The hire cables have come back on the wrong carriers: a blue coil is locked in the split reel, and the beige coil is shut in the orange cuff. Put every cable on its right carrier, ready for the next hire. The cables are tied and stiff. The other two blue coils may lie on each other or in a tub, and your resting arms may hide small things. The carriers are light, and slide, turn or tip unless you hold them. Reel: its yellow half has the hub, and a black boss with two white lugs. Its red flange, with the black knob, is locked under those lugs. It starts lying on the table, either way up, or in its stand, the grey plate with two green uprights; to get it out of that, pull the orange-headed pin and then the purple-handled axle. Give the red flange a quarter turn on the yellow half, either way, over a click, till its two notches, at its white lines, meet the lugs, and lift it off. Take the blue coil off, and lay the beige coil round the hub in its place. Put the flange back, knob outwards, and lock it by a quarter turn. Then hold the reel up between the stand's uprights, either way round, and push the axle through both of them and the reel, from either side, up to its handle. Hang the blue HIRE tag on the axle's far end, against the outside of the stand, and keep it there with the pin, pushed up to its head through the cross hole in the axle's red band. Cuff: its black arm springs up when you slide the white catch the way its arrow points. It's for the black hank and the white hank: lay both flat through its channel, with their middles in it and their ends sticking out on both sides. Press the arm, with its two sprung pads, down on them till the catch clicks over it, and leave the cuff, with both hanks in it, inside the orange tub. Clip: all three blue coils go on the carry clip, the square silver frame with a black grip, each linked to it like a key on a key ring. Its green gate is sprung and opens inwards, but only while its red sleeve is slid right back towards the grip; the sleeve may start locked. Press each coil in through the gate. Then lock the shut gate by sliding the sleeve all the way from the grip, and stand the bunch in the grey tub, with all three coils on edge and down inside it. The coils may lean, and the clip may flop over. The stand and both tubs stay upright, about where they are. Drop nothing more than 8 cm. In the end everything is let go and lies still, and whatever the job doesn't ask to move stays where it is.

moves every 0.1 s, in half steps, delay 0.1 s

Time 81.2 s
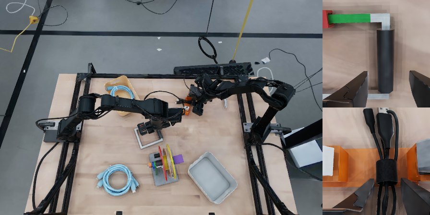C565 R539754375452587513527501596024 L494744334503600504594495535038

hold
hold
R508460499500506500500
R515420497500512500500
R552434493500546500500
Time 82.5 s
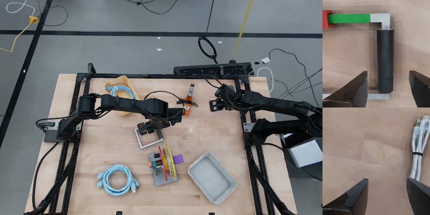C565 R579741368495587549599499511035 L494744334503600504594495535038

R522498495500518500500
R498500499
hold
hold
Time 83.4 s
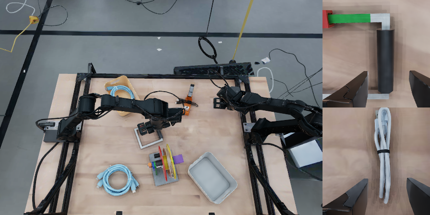C565 R586752374503587550600500494035 L494744334503600504594495535038

R502530517501500498470
R499510504500500500470
R500500500500500500481
hold
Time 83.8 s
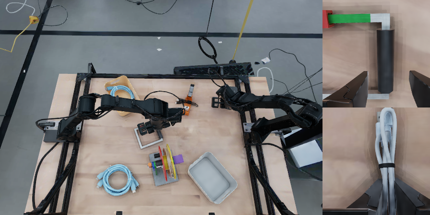C565 R586756376503586550600500494010 L494744334503600504594495535038

R503502497
hold
R499460492498492499490
R496416486498486499490
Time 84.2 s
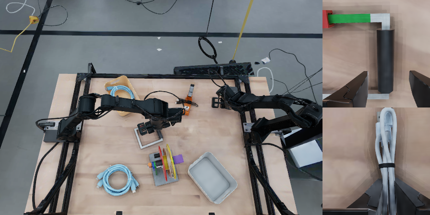C565 R586755376503586550600500494010 L494744334503600504594495535038

R469414462500450500491
R444432439502416501491
R411456444502396501491
R392466462502394501491
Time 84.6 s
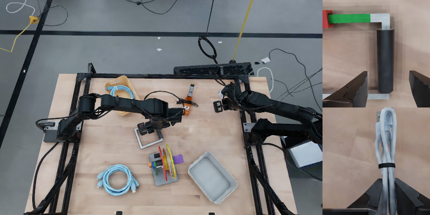C565 R576740366480587544590499543010 L494744334503600504594495535038

R369480490503400503491
R357492505503406503491
R352502525503416503491
R356508533502422501491
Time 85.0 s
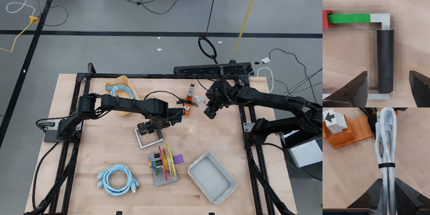C565 R553738366457587525552500586010 L494744334503600504594495535038

R413504522502456501491
R470498509502486501491
hold
hold
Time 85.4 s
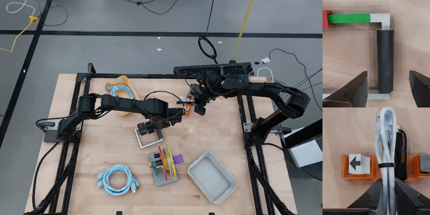C565 R539740369452587513528501596010 L494744334503600504594495535038

hold
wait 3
R498524499 L496484530509536489462
R497548500 L494468559518574478462
R500560500 L491462575523594472475
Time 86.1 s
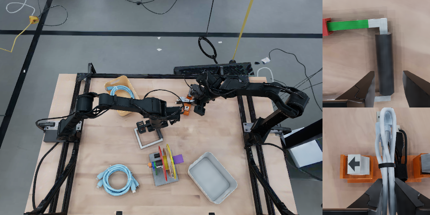C565 R538742369451586513528501596010 L494742337509599506597490521016

R500556500 L489462574524596473494
R501548498 L489466571524594473500
R502538501 L490466569521594474500
R502520501502500501514 L490472569521594474500
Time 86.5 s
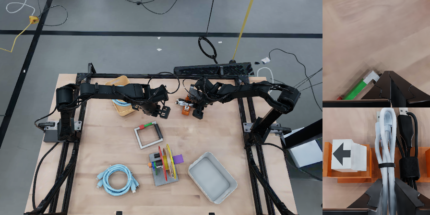C565 R538753369451586513527501596010 L492735352533594506585474454000

R500506500502500501510 L489476568521594474500
R500500500500500500508 L489480568524596473500
L487482567524594473500
R500458500 L489488568523594472500
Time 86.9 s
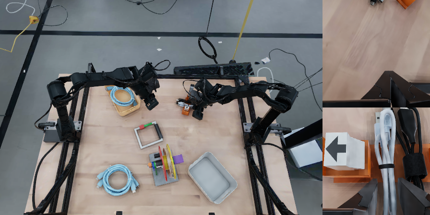C565 R538754369451586514528500596019 L490730366549586491533471410000

R500416500 L487492567521594474500
R492418488502536501527 L489494565523592475500
R486442476505572504527 L487496567523590475500
R483468471506592505517 L487498564523590475500
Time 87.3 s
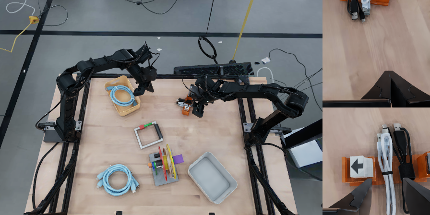C565 R536740367455585526549499587043 L487729381551579466459487410000

R484484472505592507500 L485498563520588475500
R483492471505592507500 L491498537513554484500
R483494471505590507500 L497498510505518494500
R484498472505590504500
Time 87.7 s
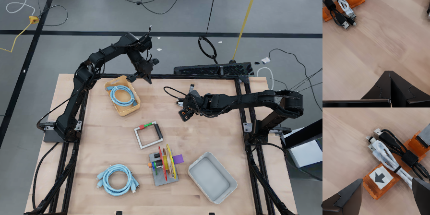C565 R533738361478582552591497542045 L485729389544577453427500431000

R484500469503590505500
R485516467505590504500
R485532467506590505500
R494524482504554501500
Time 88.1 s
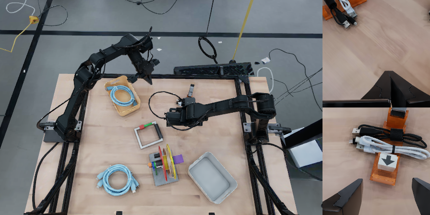C565 R530741354513580559598499480045 L485729388544577453428500431000

R499508494503518500500
hold
hold
hold
